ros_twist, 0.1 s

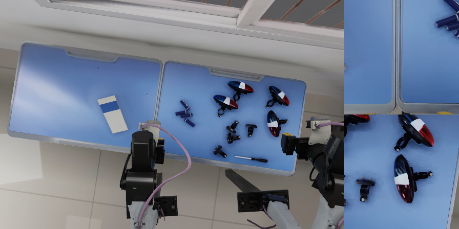R 279 -276 305, 48 -2 -87, -2 -100 1, 94. L 289 200 257, 41 -9 -91, -17 -99 2, 34. Camera 333 132 1217, 4 -1 -100, -5 -100 0

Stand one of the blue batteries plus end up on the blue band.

right_twist: {linear: {x: 0.000, y: 0.000, z: 0.000}, angular: {x: 0.00, y: 0.00, z: 0.00}}
right_gripper: {position: 0.094}
left_twist: {linear: {x: 0.018, y: -0.063, z: -0.049}, angular: {x: 0.02, y: 0.05, z: -0.16}}
left_gripper: {position: 0.034}
